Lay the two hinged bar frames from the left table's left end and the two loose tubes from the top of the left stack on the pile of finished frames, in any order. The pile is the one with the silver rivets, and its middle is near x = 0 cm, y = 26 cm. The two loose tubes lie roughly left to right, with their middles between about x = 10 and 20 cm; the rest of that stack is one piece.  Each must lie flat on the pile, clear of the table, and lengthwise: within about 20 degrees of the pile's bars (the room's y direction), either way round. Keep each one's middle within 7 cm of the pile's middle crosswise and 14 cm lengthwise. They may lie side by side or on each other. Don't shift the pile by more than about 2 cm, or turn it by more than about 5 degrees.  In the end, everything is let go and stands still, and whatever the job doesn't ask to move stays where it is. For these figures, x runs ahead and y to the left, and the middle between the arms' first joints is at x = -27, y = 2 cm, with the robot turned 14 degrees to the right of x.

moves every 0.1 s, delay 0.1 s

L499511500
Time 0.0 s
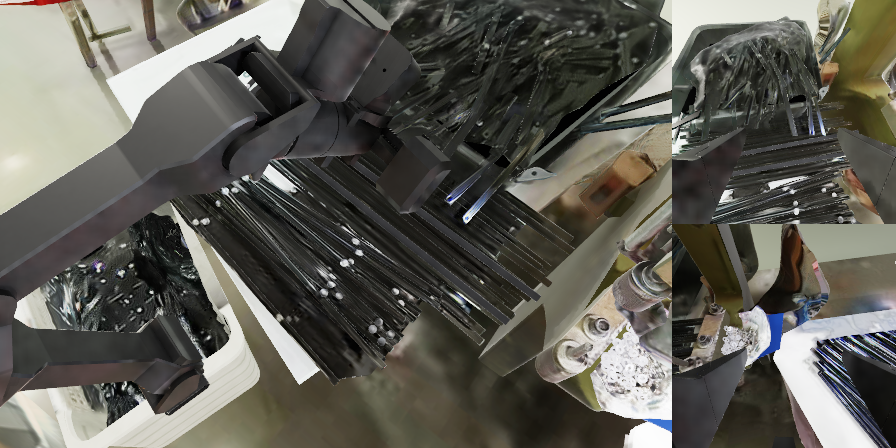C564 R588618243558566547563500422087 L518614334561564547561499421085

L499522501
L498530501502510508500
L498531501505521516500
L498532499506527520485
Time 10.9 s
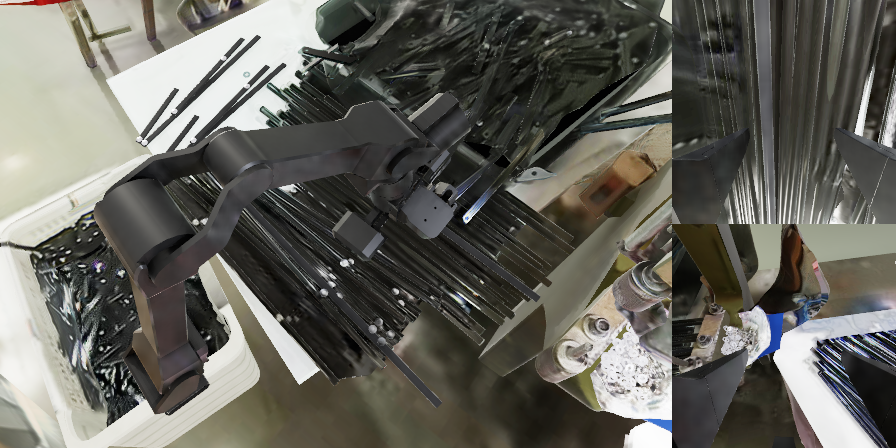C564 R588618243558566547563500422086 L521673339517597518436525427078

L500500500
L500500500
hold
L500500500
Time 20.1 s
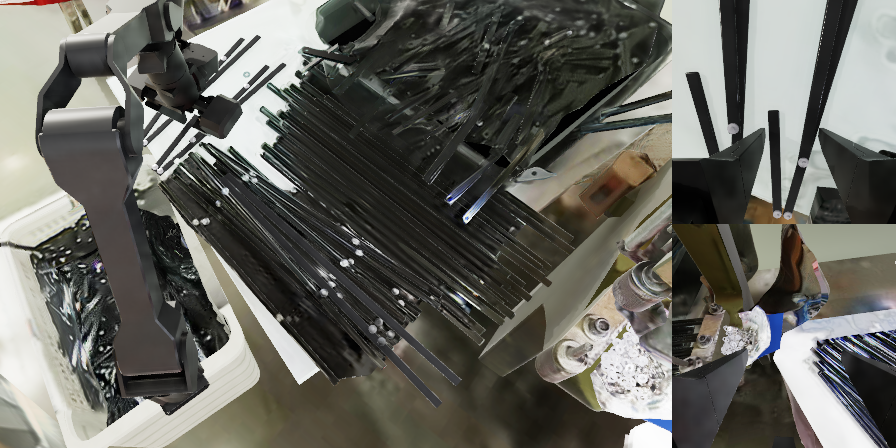C564 R588618243558566547563500422086 L441682384504600508588500453045

L500500500500500500460
L501500499500500500460
L500500499500500500460
L500491497
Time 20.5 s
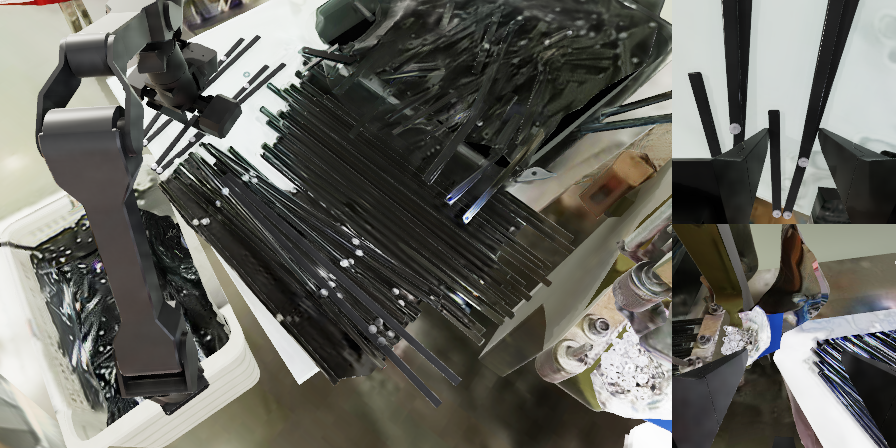C564 R588618243558566547563500422086 L441682384504600508588500453042

L500483495
L495466484
L492454472
L495455460500502500490
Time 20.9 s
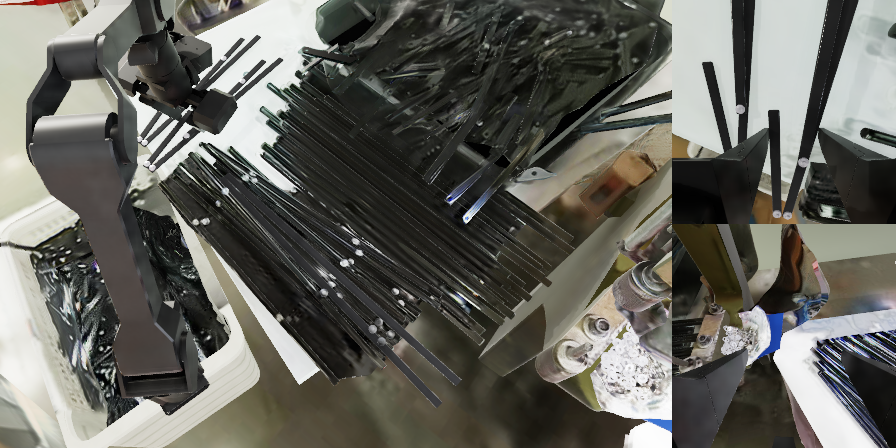C564 R588618243558566547563500422086 L439673379504600508588500453042

L501462452500505500490
L513478453500518501490
L521491458500529501490
L531499463500535501490
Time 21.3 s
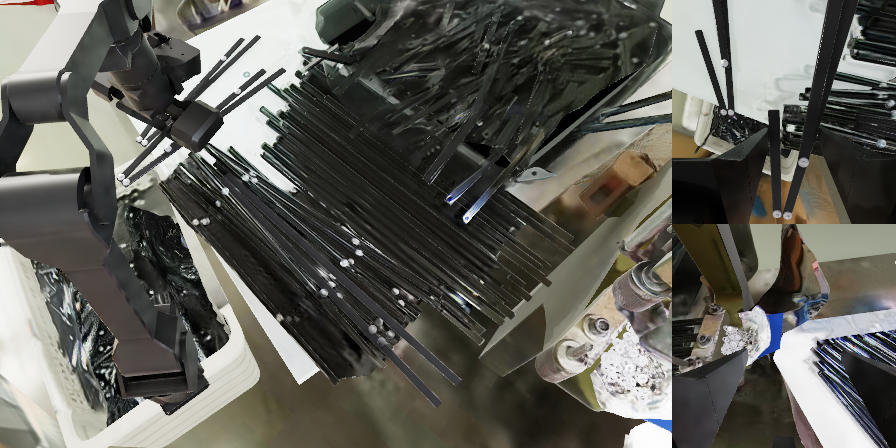C564 R588618243558566547563500422086 L442660362505600506580500440042

L534499466501535501490
L537500468500535500490
L537499469500535500490
L538499470501535500490
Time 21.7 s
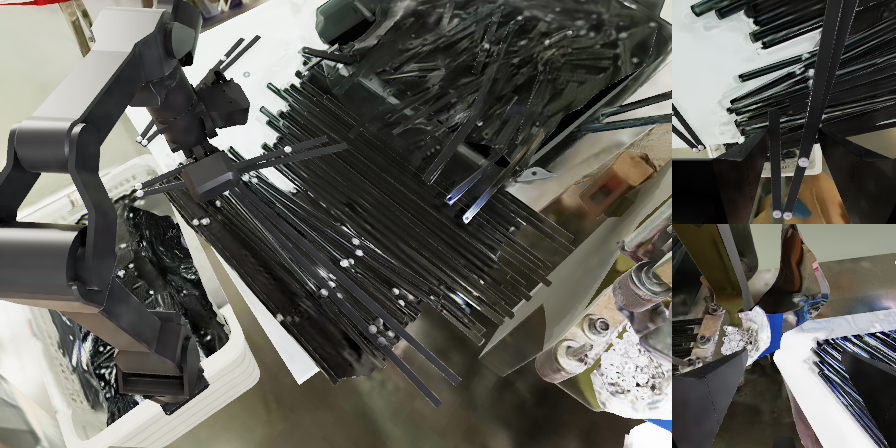C564 R588618243558566547563500422086 L455660348507600503542500409042

L538500470501534501490
L537500471501534500490
L537500471500534500490
L534502473500526500490
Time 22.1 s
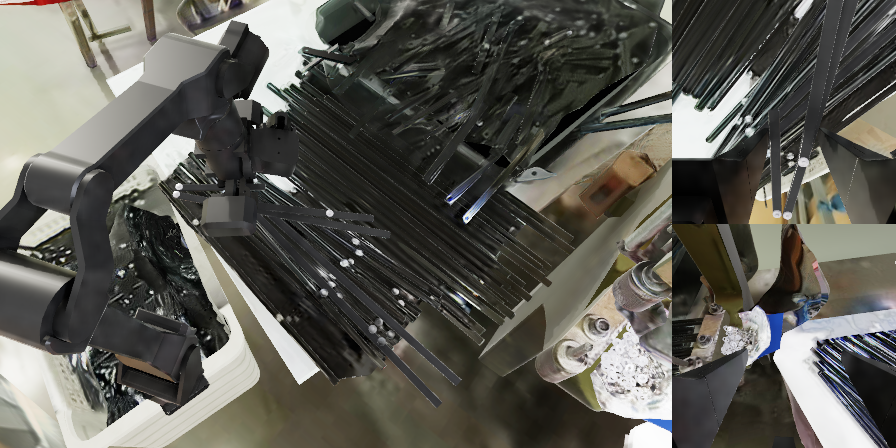C564 R588618243558566547563500422086 L471660336508600500495500400042

L532504474501519500490
L526508480501509500490
L522512483
L513511491
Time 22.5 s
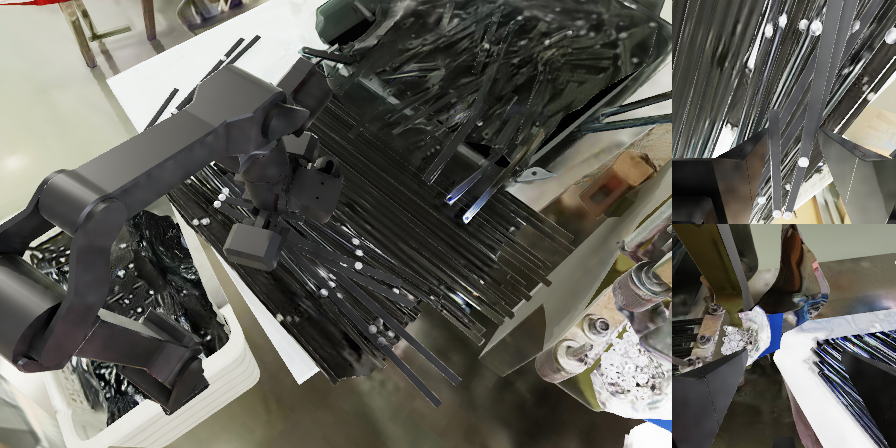C564 R588618243558566547563500422086 L482662326508600498471500404042

L507509495
L502504499
hold
hold
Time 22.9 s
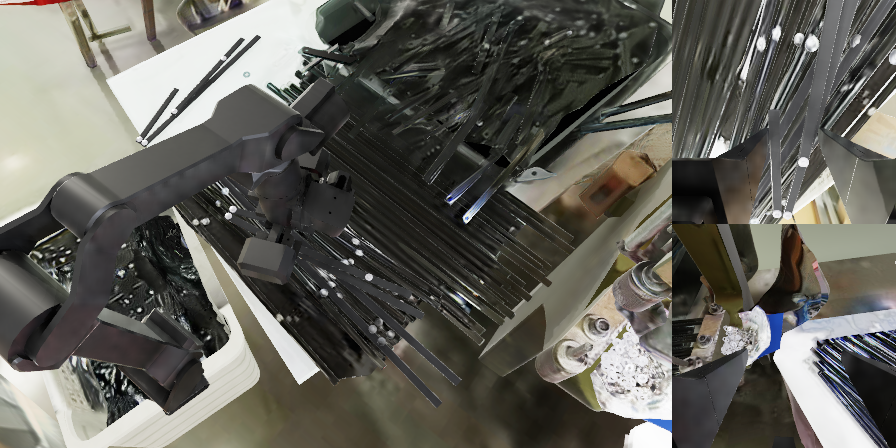C564 R588618243558566547563500422086 L485665324508600498472500404042

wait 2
L500500500500500499514
L500499500500500499513
L498489502500500500512
L496478505
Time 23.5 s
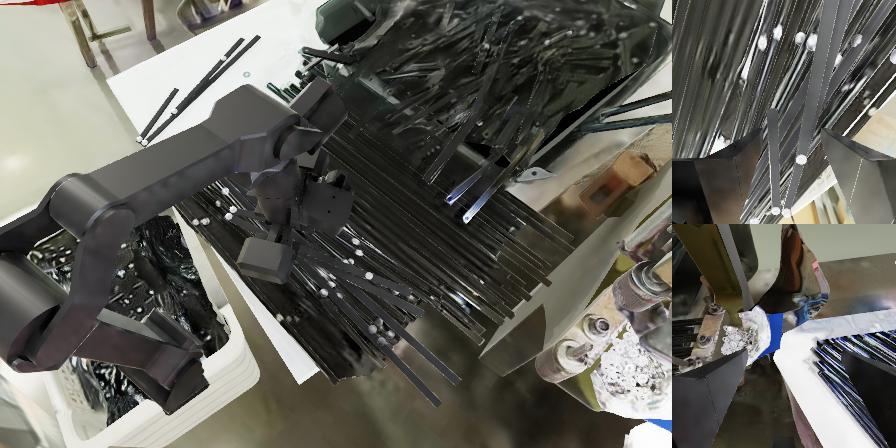C564 R588618243558566547563500422086 L485664325508600499472501404054

L482478525500491499500
L468484543501482498500
L460493555502473496500
L460500555501469495500
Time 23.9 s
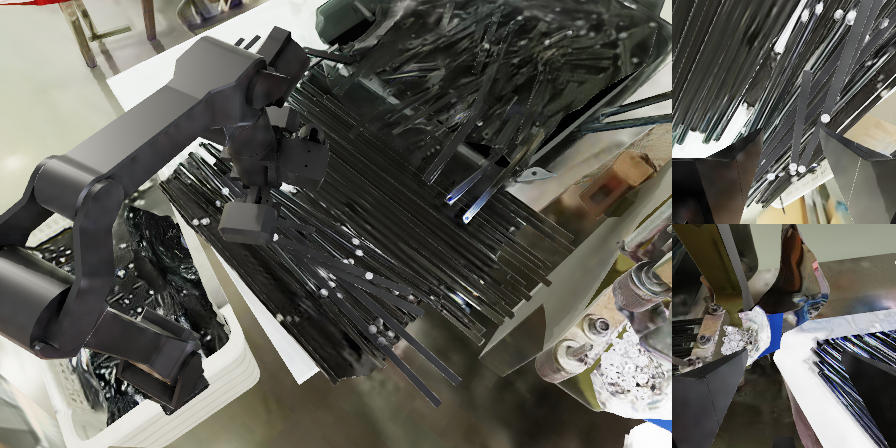C564 R588618243558566547563500422086 L476657336510600501489502401052

L459503556501467494507
L459503556502467495507
L459505556502467495507
L459506556502467494500
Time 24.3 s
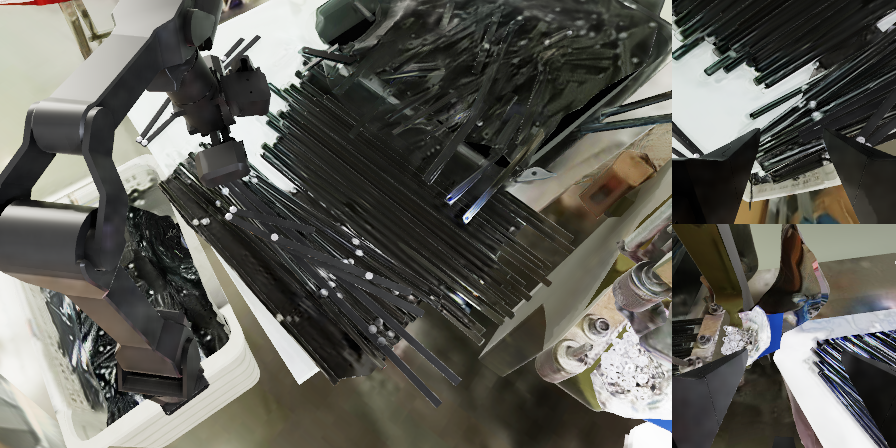C564 R588618243558566547563500422086 L459659359514599509534503406058

L459510554502467494505
L458513553502467495500
L459517552502468495500
L459519552502469494500
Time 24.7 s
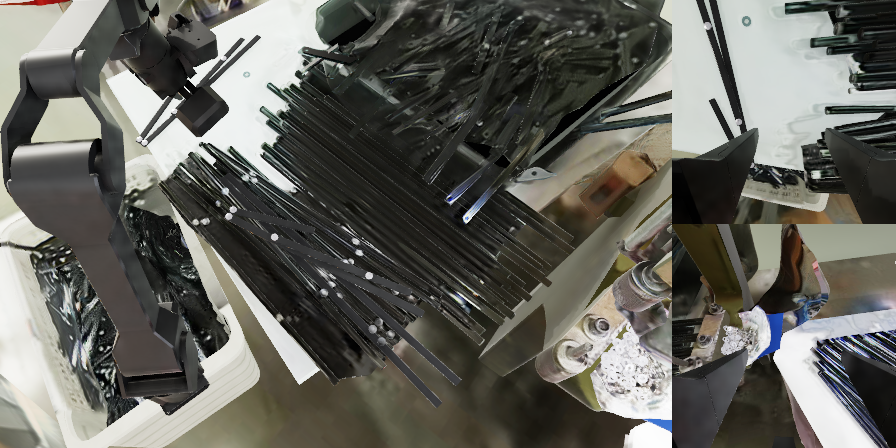C564 R588618243558566547563500422086 L443664380514597518573502431061

L468525544501482496500
L476529537500494499500
L488526522
L495519512
